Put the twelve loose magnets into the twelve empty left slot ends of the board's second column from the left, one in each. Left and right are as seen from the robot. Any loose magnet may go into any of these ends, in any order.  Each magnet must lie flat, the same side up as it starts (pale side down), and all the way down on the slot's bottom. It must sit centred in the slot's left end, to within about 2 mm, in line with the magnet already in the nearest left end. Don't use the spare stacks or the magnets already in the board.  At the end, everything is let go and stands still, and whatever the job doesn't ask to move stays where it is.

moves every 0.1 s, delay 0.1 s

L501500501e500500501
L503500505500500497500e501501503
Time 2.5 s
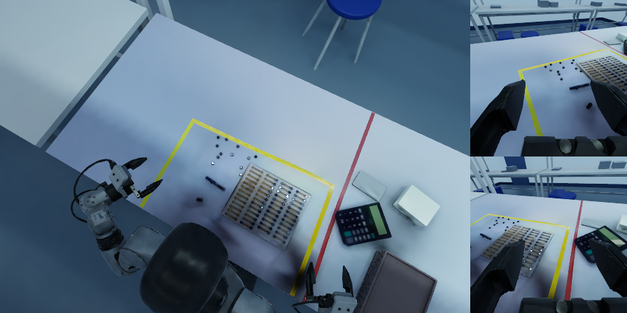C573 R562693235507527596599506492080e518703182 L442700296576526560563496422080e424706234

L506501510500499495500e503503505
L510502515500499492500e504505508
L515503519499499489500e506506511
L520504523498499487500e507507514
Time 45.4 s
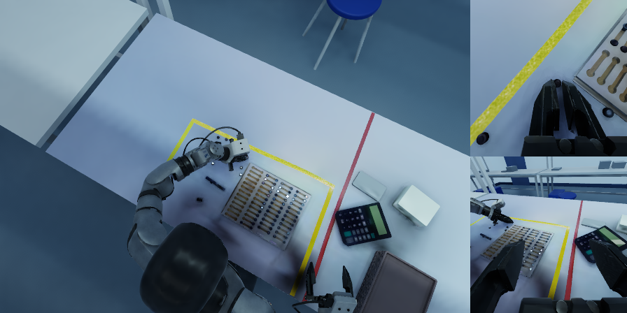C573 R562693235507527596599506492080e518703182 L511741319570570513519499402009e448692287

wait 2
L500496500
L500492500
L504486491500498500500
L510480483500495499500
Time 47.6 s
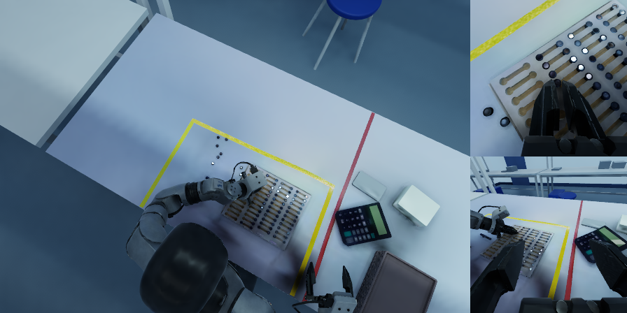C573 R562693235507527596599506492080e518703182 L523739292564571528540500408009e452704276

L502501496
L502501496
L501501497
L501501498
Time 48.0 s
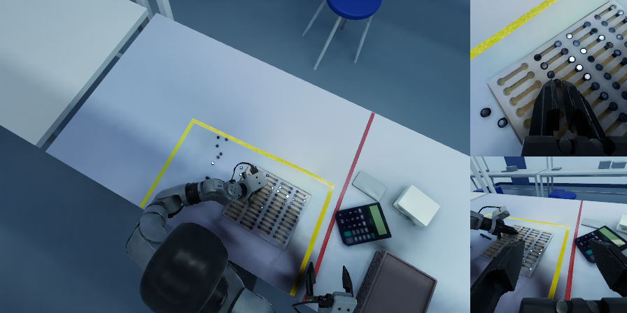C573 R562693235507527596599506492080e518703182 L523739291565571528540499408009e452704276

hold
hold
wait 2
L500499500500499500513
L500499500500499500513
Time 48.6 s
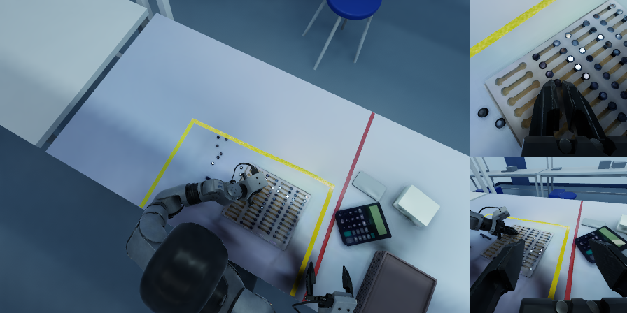C573 R562693235507527596599506492080e518703182 L524740291565571527540499408011e452705276

L500500500500500500508
hold
hold
hold
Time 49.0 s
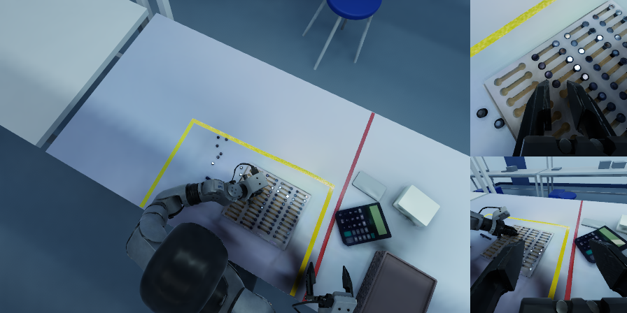C573 R562693235507527596599506492080e518703182 L524740291565571527540499408021e453705276

L500499500
hold
L500495500
L500491500
L493487508500505500500
L486486514500511500500
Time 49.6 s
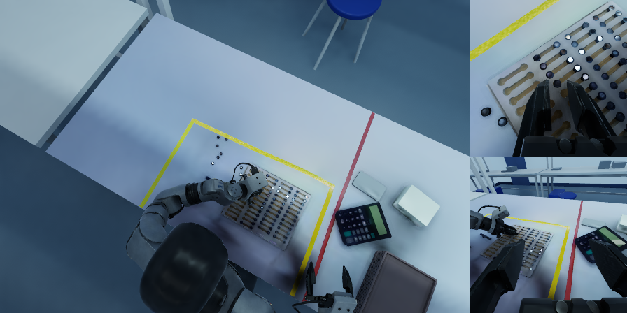C573 R562693235507527596599506492080e518703182 L523738292565571528539500408021e452703277

L476490524499518500500
L473495526498522499500
L471501530499523499500
L473504530500522499500
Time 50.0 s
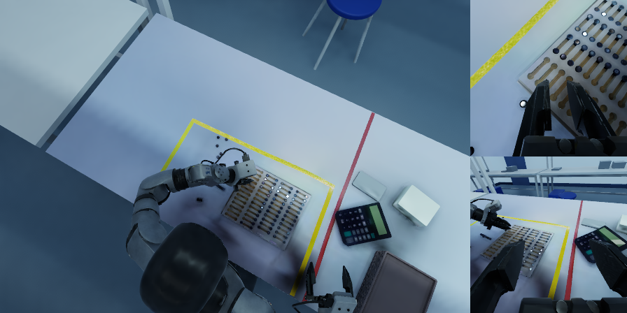C573 R562693235507527596599506492080e518703182 L513735300569572512519498402021e443695284

L478506525501517499500
L483506521501512499500
L490506514501507499500
L494505511502504499500
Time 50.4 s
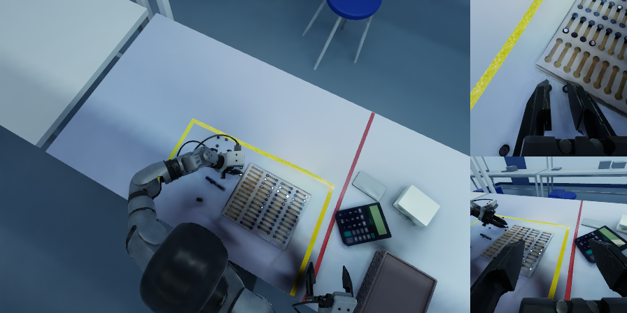C573 R562693235507527596599506492080e518703182 L506738307570571496498497400021e440690286

L498504508
L499503506
L499503506
L499503505
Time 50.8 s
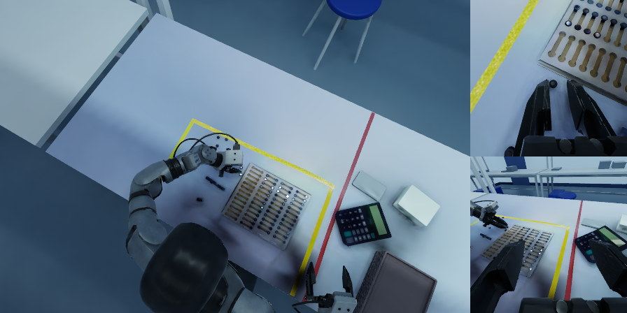C573 R562693235507527596599506492080e518703182 L505740308571571495495498400021e441691286

L498503505
L498502505
L498501505
L498500504
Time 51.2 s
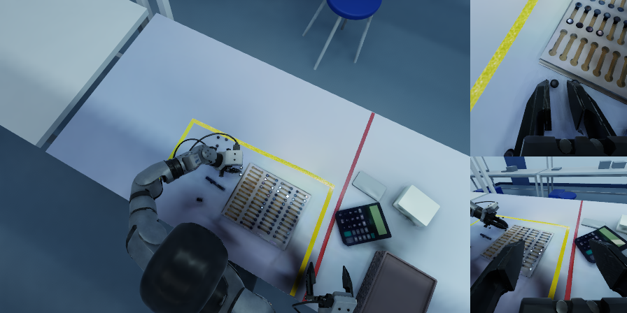C573 R562693235507527596599506492080e518703182 L505741309571570495495498400021e441691286

L498500504
L498500504
L499499504
L499499504
L499499503
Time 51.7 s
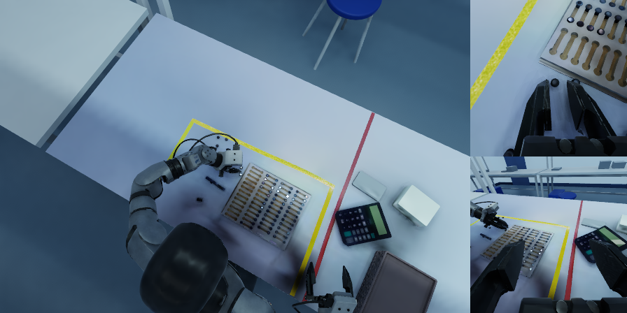C573 R562693235507527596599506492080e518703182 L505741309571571495495498400021e441691286

L499499503
hold
hold
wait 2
L500499500500500500486
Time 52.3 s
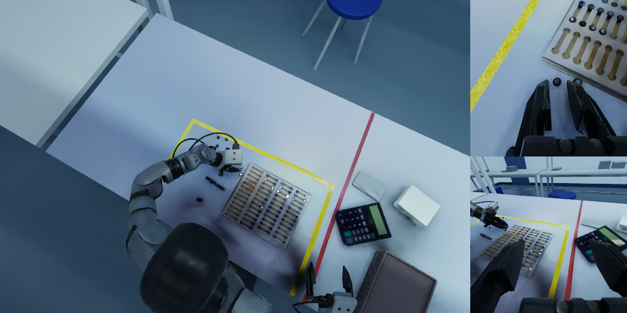C573 R562693235507527596599506492080e518703182 L505741309571570496496498400021e441691286

L500500500500500500486
L501500500500500500494
hold
hold
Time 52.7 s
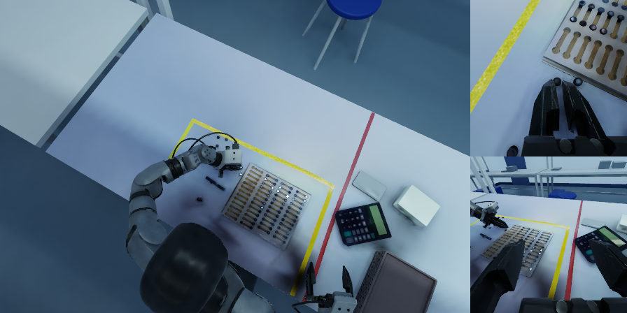C573 R562693235507527596599506492080e518703182 L505741310571571496496498400009e441691286

hold
L501496499
L500492500
L505485492500495500500
L511481486500490500500
L521484471499484499500
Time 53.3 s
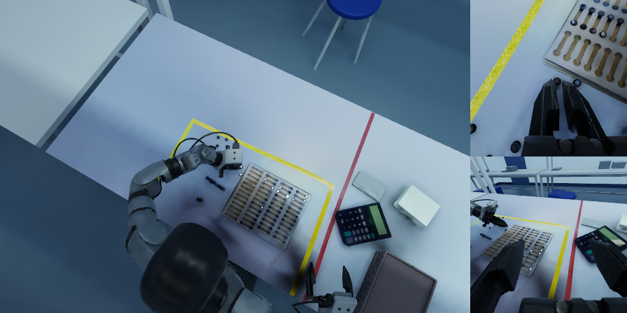C573 R562693235507527596599506492080e518703182 L506738309570571500499500400009e440691286

L525491462498480500500
L527496458498480500500
L525498460499480501500
L518502470500483501500
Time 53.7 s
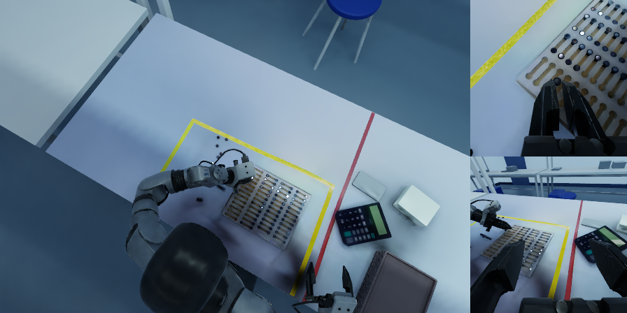C573 R562693235507527596599506492080e518703182 L516735296569570516523499403009e444697282

L512503477500487501500
L506505487500492501500
L504506488499497500500
L501507492
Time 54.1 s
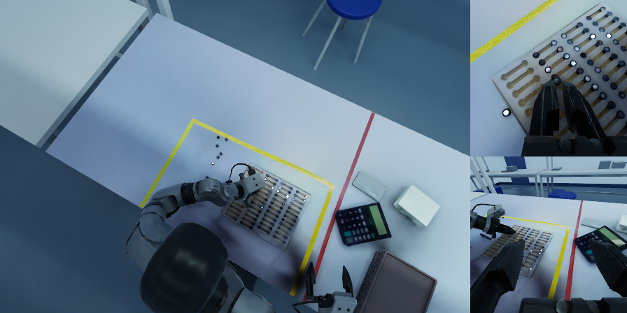C573 R562693235507527596599506492080e518703182 L521736290565571527538500408009e450704276

L501508493
L502507493
L501506494
L501505494
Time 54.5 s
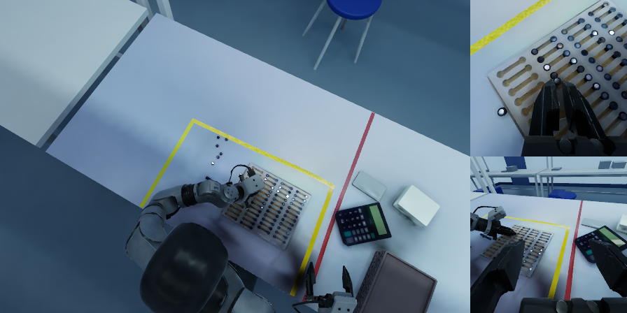C573 R562693235507527596599506492080e518703182 L521738289565571527539499408009e450705275

L501505494
L501504494
L501503494
L500503494
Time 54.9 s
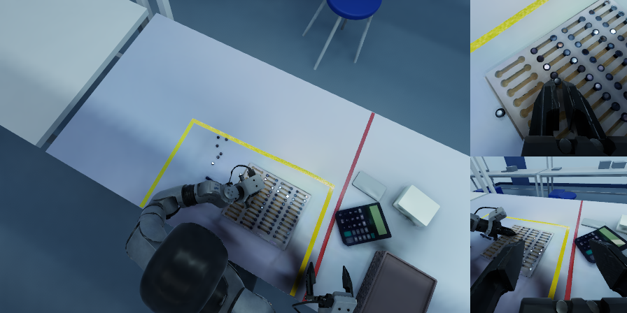C573 R562693235507527596599506492080e518703182 L521739289565571527539499408009e450705275

L501503493
L501502493
L501501495
L500501496
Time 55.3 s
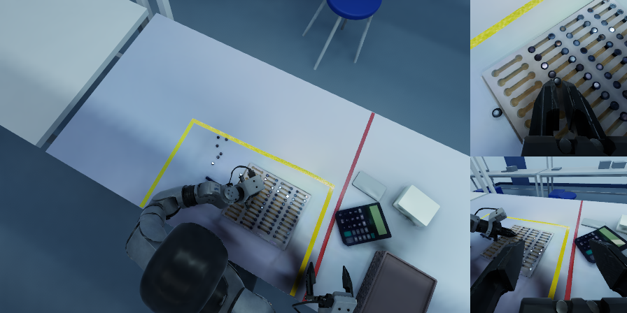C573 R562693235507527596599506492080e518703182 L521739288565571527539499408009e450705275

L500501497
hold
hold
L499499499
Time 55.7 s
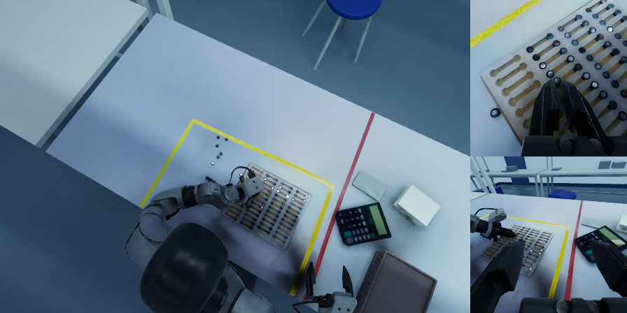C573 R562693235507527596599506492080e518703182 L521740288565571526538499408009e450705275

L500498500
L500498500
L499498501
L500498501
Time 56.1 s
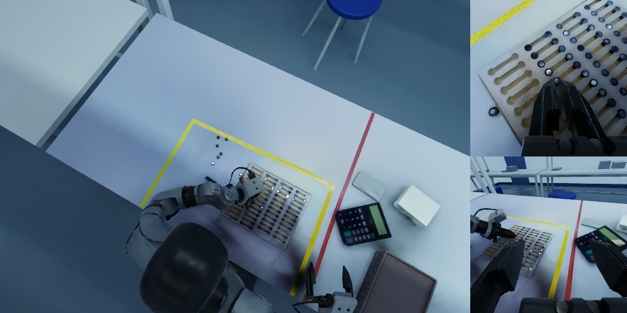C573 R562693235507527596599506492080e518703182 L521740287565571526538499407009e450705275

L500498501
L500499502
L500499502
L500499502
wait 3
L500499500501500500513
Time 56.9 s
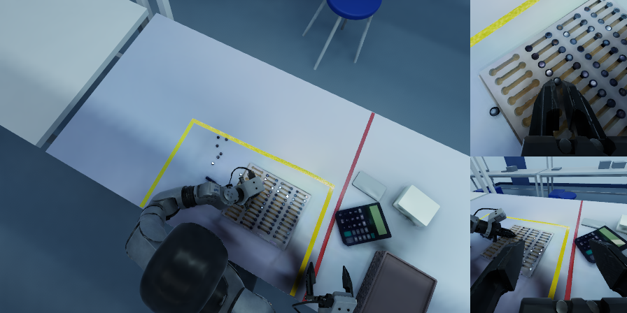C573 R562693235507527596599506492080e518703182 L521739287565571526538499407009e450705274

L500499500501500500513
L500499500500500500508
hold
hold
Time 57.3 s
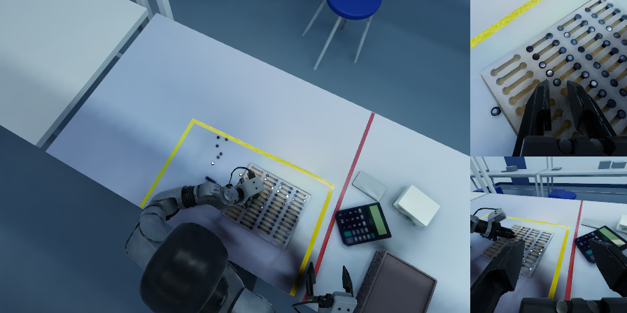C573 R562693235507527596599506492080e518703182 L521739288565571526538499408021e450705275

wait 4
L501495500
L501491500
L493489506500510500500
L486489512500521500500
L480494518500530500500
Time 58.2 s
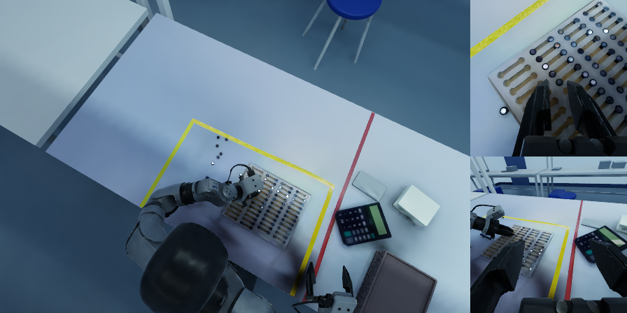C573 R562693235507527596599506492080e518703182 L519736290566572522532499405021e448702277

L480498518499533499500
L477504522500533499500
L476506523500534499500
L479508521501530500500
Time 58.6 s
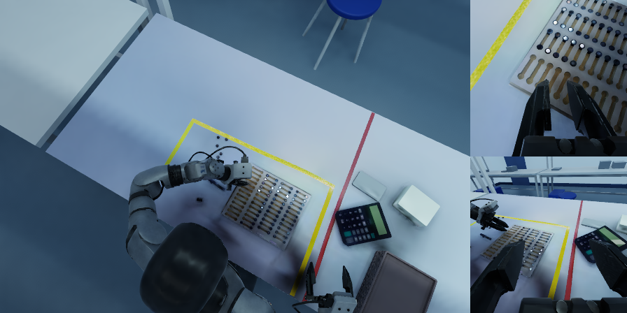C573 R562693235507527596599506492080e518703182 L511735297571570492492497400021e441691286

L480509521502525501500
L485510515502516501500
L490510510502510500500
L494508506502505500500
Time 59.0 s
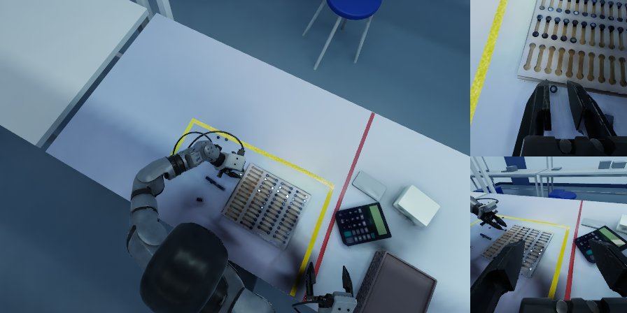C573 R562693235507527596599506492080e518703182 L505738302566570473465497406021e443689288

L497506506
L498505505
L499505505
L499504505
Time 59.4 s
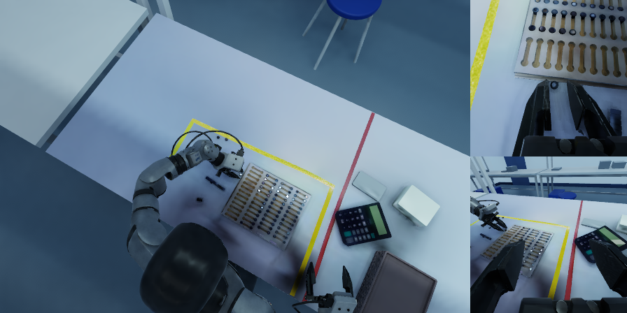C573 R562693235507527596599506492080e518703182 L504740303565570471461498408021e445690287

L498504504
L498502504
L498502503
L498502503
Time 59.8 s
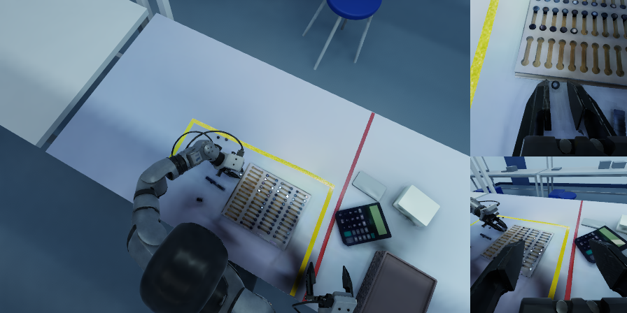C573 R562693235507527596599506492080e518703182 L505740303566570471461498408021e445690287

L498502503
L498501502
L499500502
hold
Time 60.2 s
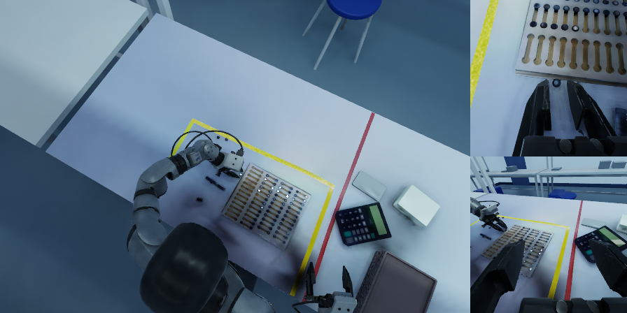C573 R562693235507527596599506492080e518703182 L504741304565570472462499408021e445690287

hold
hold
hold
L500500500500499500485
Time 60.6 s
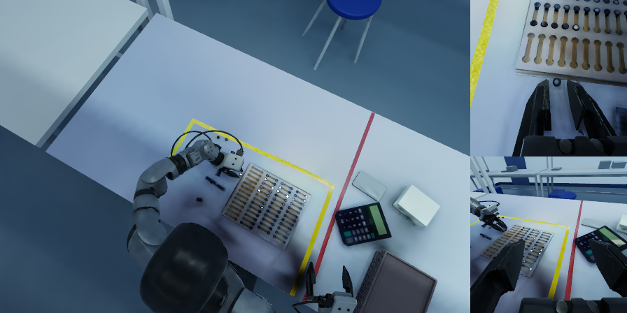C573 R562693235507527596599506492080e518703182 L504741304565570472462499408021e445690287

L500500500500499500485
L500500500500500500494
hold
hold
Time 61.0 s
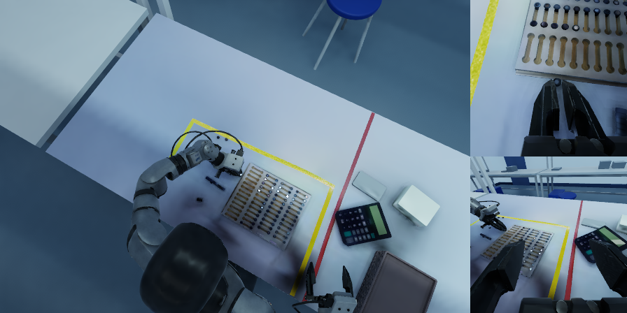C573 R562693235507527596599506492080e518703182 L504741304565570472462499408009e445690287

hold
L500496500
L500491500
L506485493500490500500
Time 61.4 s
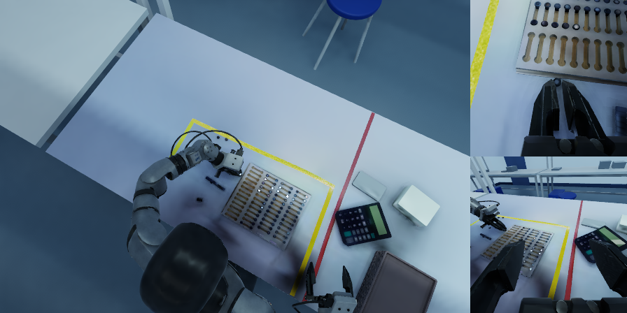C573 R562693235507527596599506492080e518703182 L504741304565571472462499407009e444690287

L512481487500481499500
L520483475498473499500
L524489469498470499500
L524494467499469500500
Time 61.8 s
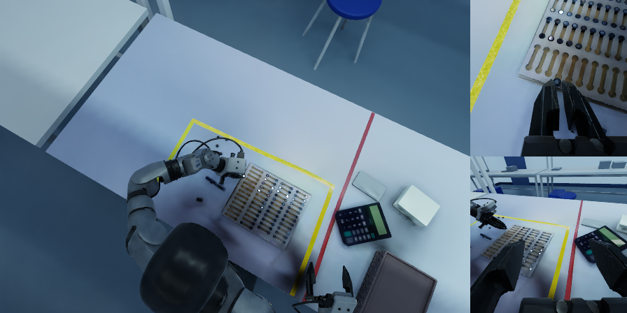C573 R562693235507527596599506492080e518703182 L508736299570571491486500401009e440691286

L523496468499469500500
L518498474500472500500
L514501479500475501500
L508503487501483501500
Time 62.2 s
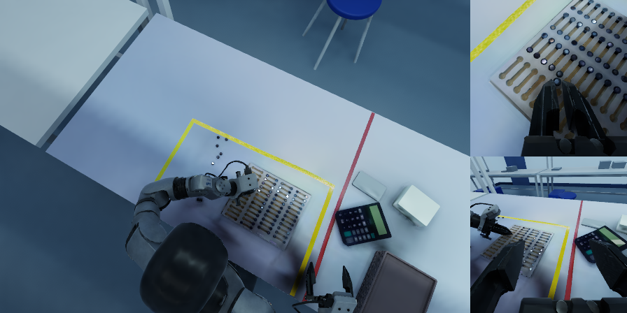C573 R562693235507527596599506492080e518703182 L517736288569571516524499403009e444701279

L505504490500490501500
L501505495501496500500
L502505493
L501505496
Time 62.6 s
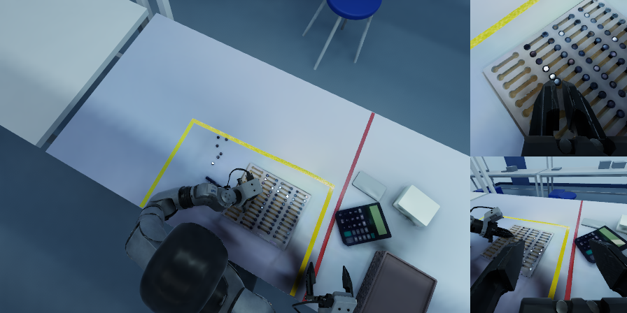C573 R562693235507527596599506492080e518703182 L519737285566571525536500407009e448706274

L501505496
L501505495
L501505495
L501503495
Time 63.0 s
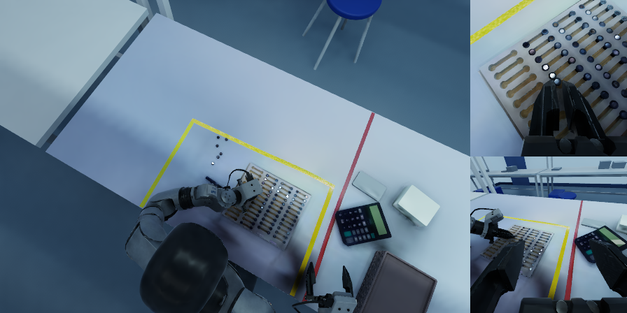C573 R562693235507527596599506492080e518703182 L519739285566571525537500407009e448706274

L501502495
L501501495
L501501495
L501501495
L501501496
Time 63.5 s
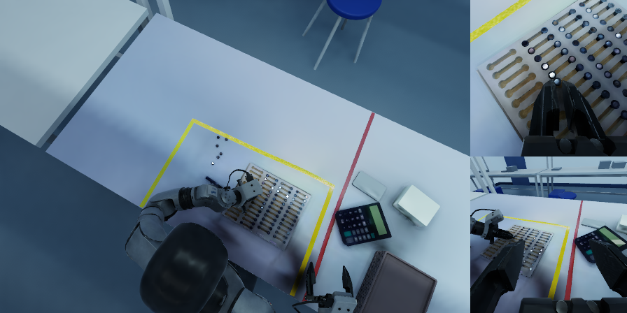C573 R562693235507527596599506492080e518703182 L519739285566571525536500407009e448706274

L500501496
L500501497
L500501497
hold
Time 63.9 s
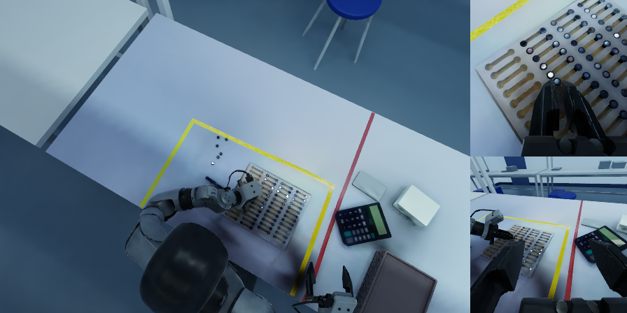C573 R562693235507527596599506492080e518703182 L520739285566571525536500407009e448706273

L499499499
L499499499
hold
L500498500
L500498501
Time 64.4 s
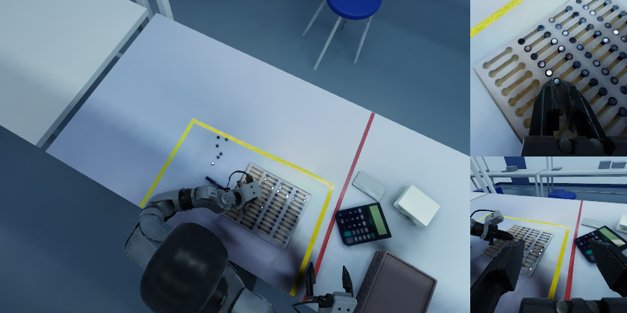C573 R562693235507527596599506492080e518703182 L519740284566571525535500406009e448706273

L500498501
L501498501
L501498501
L500498502
L500499501
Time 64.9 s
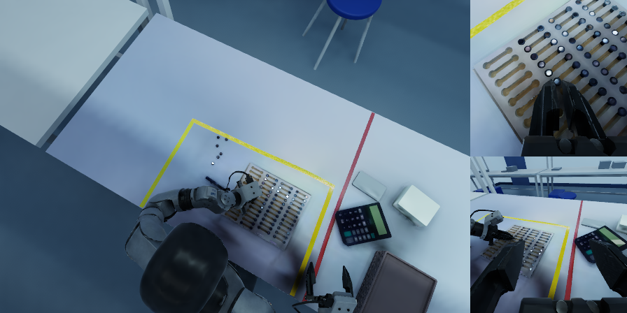C573 R562693235507527596599506492080e518703182 L519739284566571525535500406009e448706273

L501499500
hold
hold
L500500500499499500513
L500500500499499500513
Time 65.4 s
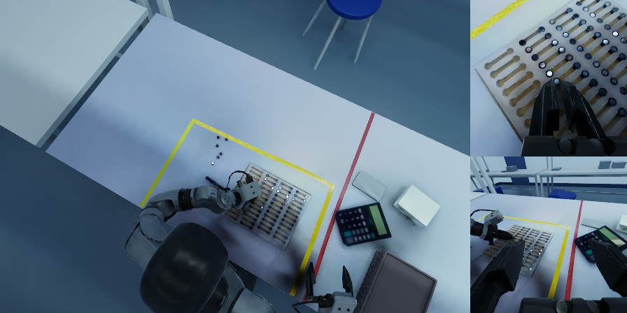C573 R562693235507527596599506492080e518703182 L519739284566571525536500407011e448706273

L500500500500500500508
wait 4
L500500500
L500495500
L500491500
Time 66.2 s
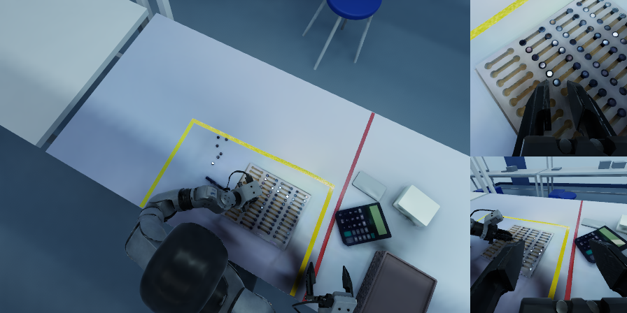C573 R562693235507527596599506492080e518703182 L519739284566571525536500407021e448706273

L492487509500495500500
L484485518500491499500
L468489535499483499500
L455493547499478500500
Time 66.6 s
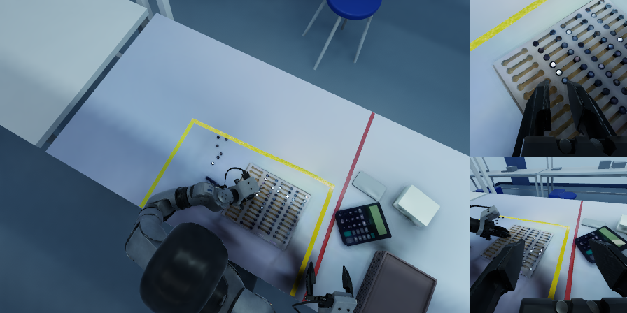C573 R562693235507527596599506492080e518703182 L515736288563571530543500410021e445706273

L449496555500475499500
L448497557501474498500
L453499554501476498500
L457502549500478498500
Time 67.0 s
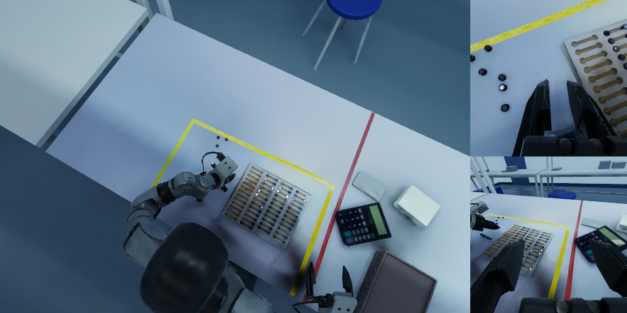C573 R562693235507527596599506492080e518703182 L497736306551572547567501426021e435704272

L468503537500483498500
L475504528501487499500
L485504517501492500500
L489505512501495501500
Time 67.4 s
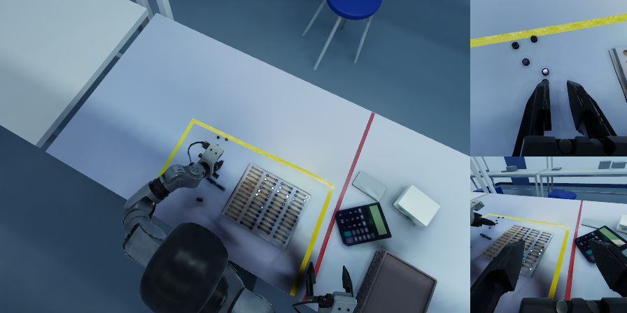C573 R562693235507527596599506492080e518703182 L488738316543572555579498439021e432703271

L493506507501497500500
L495506505
L497505503
L498504503
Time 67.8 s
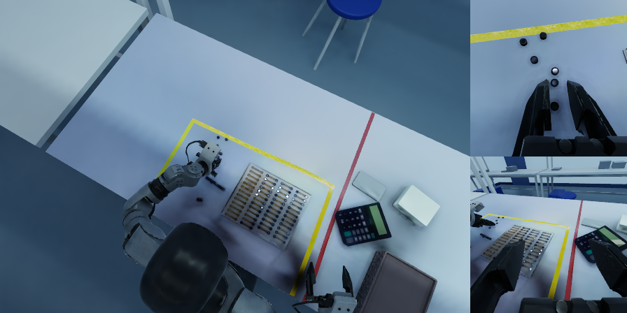C573 R562693235507527596599506492080e518703182 L487740318542571556581498442021e431703271

L497504503
L497503503
L497502502
L497501502
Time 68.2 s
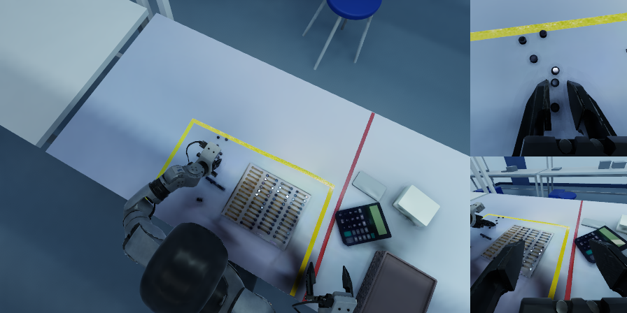C573 R562693235507527596599506492080e518703182 L487741318542571556581498442021e431703271

L497500502
L497500503
L497500503
L498500502
L498500502
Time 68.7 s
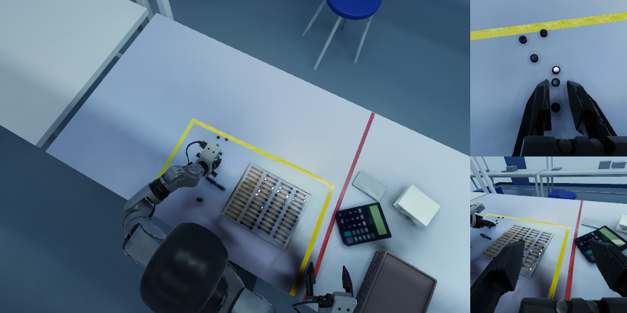C573 R562693235507527596599506492080e518703182 L487741318542571556581498442021e431703271

L499500501
L499500501
hold
L500500500500500501485
L499499501500500501485
L500500500500500500494
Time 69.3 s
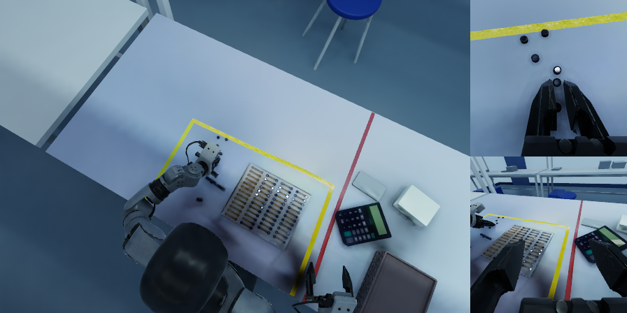C573 R562693235507527596599506492080e518703182 L486741318541571557582499442011e431703271

hold
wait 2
L500495500
L500491500
L508486491500505500500
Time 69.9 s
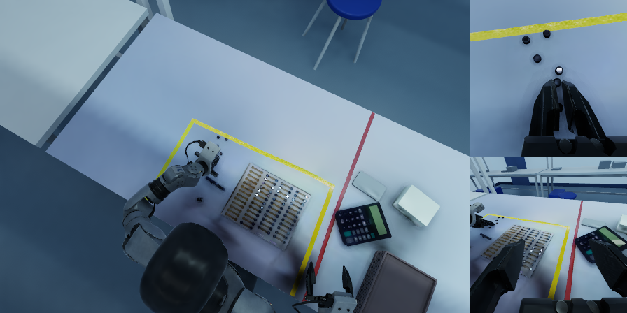C573 R562693235507527596599506492080e518703182 L486741319541571557582500443009e431703271

L516483482500509500500
L531486465500517500500
L542490451500523500500
L550496440499527500500
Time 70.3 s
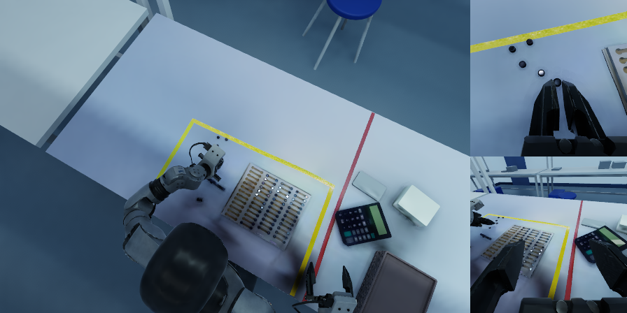C573 R562693235507527596599506492080e518703182 L492736312547571553574500433009e433703272

L552499436499528500500
L548502439499526500500
L543505443500525501500
L531507456500519501500
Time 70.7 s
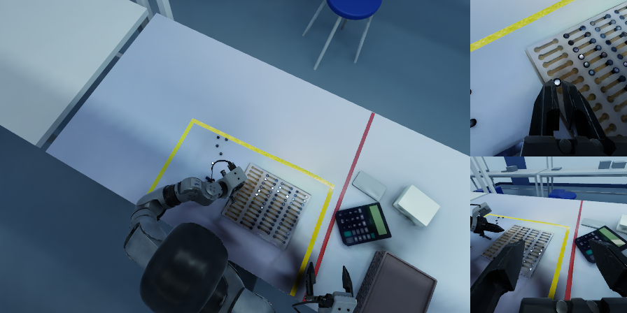C573 R562693235507527596599506492080e518703182 L509735292562571534549498413009e440705272

L522508467500514502500
L513508480500508502500
L509507486500506501500
L504507492500503500500
